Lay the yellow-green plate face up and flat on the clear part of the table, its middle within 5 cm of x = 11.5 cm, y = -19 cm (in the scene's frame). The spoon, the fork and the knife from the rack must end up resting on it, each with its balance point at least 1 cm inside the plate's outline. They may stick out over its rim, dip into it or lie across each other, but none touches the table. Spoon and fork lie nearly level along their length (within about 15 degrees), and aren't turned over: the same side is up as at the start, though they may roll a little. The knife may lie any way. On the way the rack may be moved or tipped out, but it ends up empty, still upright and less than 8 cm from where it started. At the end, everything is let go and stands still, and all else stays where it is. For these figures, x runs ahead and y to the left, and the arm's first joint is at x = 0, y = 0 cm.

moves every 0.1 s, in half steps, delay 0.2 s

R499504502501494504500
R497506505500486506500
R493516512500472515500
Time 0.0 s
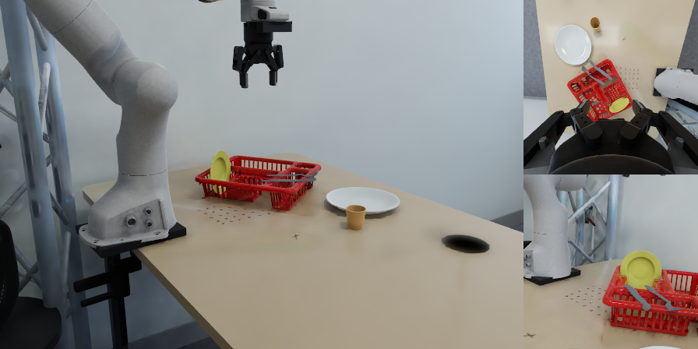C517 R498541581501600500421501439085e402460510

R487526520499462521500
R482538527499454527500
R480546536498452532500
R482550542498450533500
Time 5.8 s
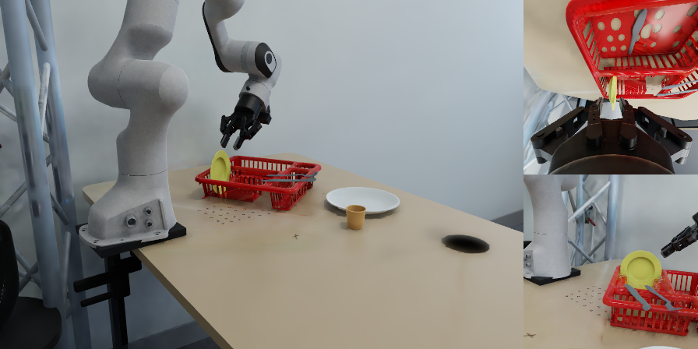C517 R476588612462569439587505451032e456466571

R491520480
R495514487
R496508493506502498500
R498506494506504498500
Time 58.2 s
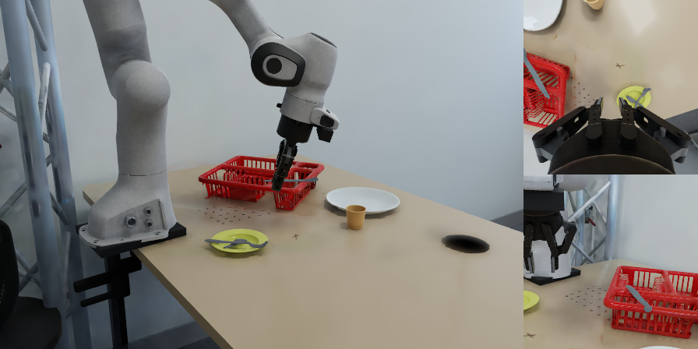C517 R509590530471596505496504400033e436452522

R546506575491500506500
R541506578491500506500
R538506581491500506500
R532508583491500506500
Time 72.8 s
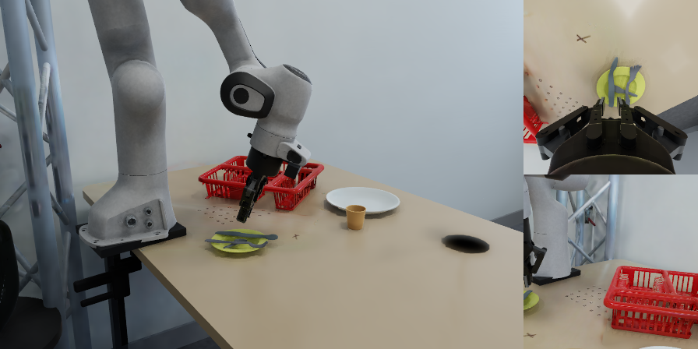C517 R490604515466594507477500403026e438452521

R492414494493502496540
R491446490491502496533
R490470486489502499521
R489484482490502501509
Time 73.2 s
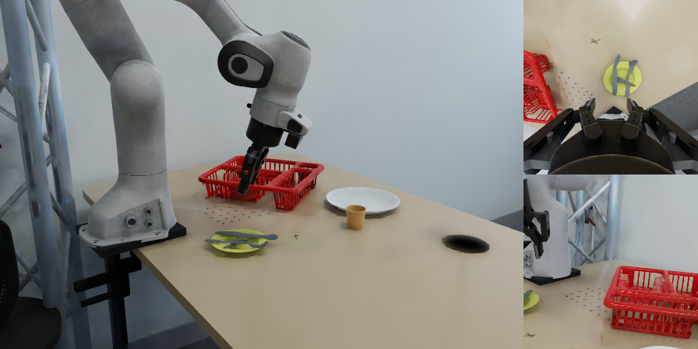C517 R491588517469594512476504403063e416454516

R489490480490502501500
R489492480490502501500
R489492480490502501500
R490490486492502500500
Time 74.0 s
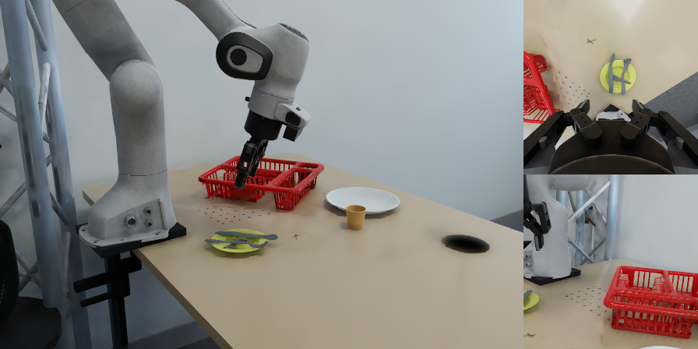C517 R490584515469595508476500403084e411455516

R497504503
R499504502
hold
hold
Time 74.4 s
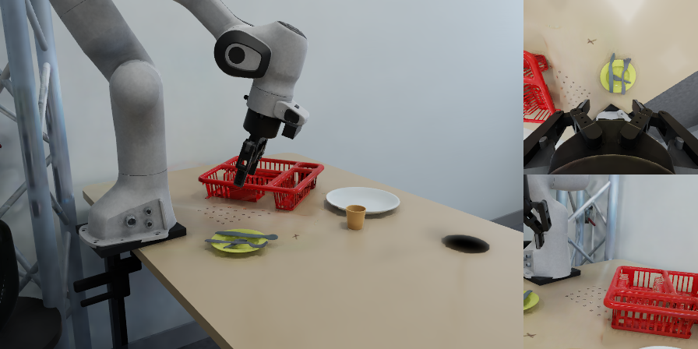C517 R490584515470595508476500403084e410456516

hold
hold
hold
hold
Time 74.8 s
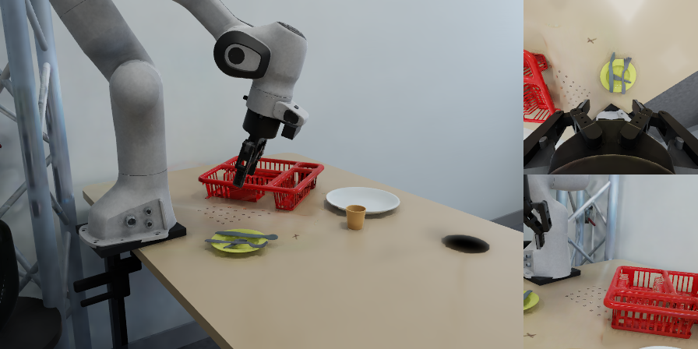C517 R489584515470595508476500403084e410456516

hold
hold
hold
hold
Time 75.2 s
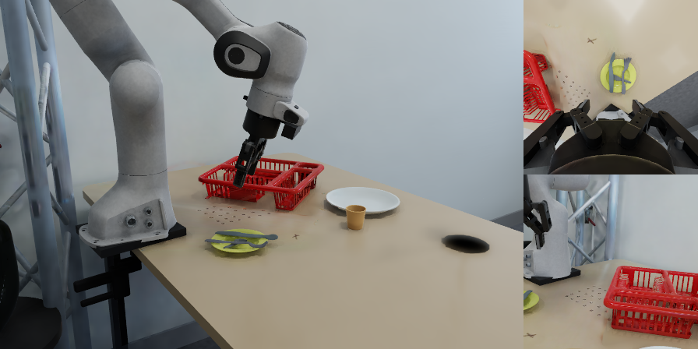C517 R489584515470595508476500403084e410456516

hold
hold
hold
hold
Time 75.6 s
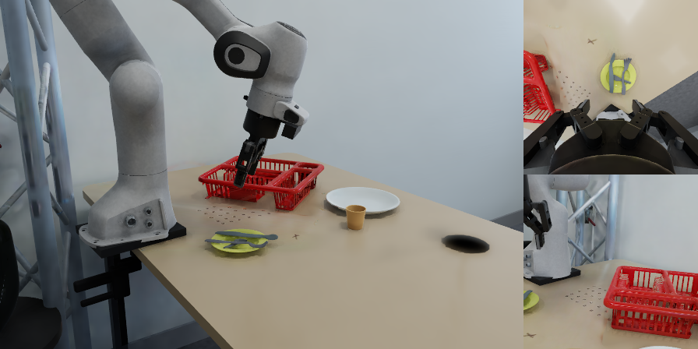C517 R490584515470595508476500403084e410456516

done
